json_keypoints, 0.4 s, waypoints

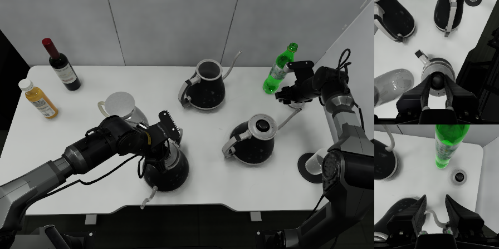R 451 -366 158, 37 4 -93, 14 -99 1, 42. L 241 41 194, 19 -35 -92, -88 -47 0, 29. Camera -3 2 850, 45 -4 -89, 0 -100 4
{"right": {"points": [406.7, -371.0, 269.5, 446.6, -334.8, 157.8, 455.0, -396.4, 158.2]}, "left": {"points": [218.6, 82.5, 304.6, 219.2, 29.1, 194.4, 262.6, 52.0, 194.5]}}

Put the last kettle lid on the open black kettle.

{"right": {"points": [456.9, -466.8, 197.5, 510.4, -410.8, 100.5, 530.2, -470.8, 97.5]}, "left": {"points": [217.5, 81.2, 297.3, 230.1, 34.8, 186.9, 247.9, 44.0, 186.9]}}
